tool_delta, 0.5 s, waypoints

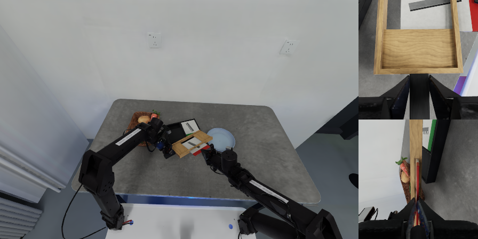R 144 678 393, -51 40 76, 21 92 -34, 3. L -18 706 404, 61 79 -1, 51 -40 -76, 26. Camera 851, 2 74 67, 100 -3 0

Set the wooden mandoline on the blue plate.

R500498510501500500497 L505518501490502507474
